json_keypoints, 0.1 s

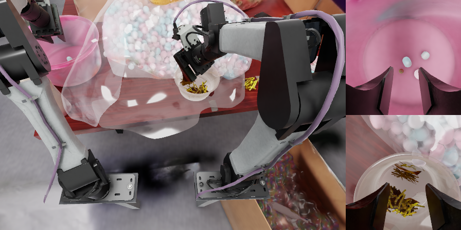R 370 -93 69, 45 40 -80, 71 -71 4, 58. L 508 396 111, 58 12 -80, 19 -98 -1, 40. Camera -86 -12 564, 50 -2 -87, -3 -100 1
{"right": {"points": [316.4, -141.2, 164.8, 342.5, -65.8, 67.1, 397.3, -120.6, 70.2]}, "left": {"points": [438.3, 381.3, 207.6, 514.2, 366.1, 111.0, 502.8, 425.2, 111.6]}}

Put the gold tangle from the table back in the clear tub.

{"right": {"points": [310.7, -148.8, 179.5, 344.8, -90.3, 73.2, 376.8, -160.8, 72.8]}, "left": {"points": [393.2, 356.2, 295.2, 474.0, 342.0, 202.5, 462.4, 402.0, 203.3]}}
